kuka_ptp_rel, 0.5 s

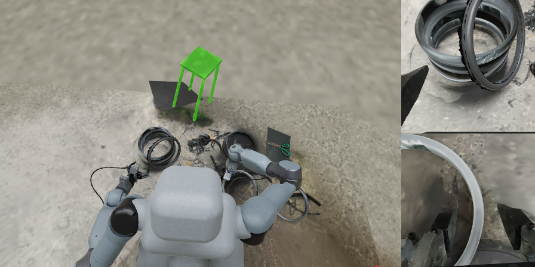R joints -10 50 -71 77 -21 35 -58, 273 -197 80, -39 10 -91, 26 97 0, 47. L joints 117 -61 -50 -113 -22 9 17, 303 348 238, 79 -18 -59, -25 -97 -4, 101. Camera -12 -21 1483, 41 2 -91, 8 -100 2

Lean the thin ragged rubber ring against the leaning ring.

R: PTP_REL {A1 -3.44, A2 4.67, A3 -0.57, A4 -8.60, A5 -4.35, A6 2.12, A7 5.91}
R: GRIP(58.1)
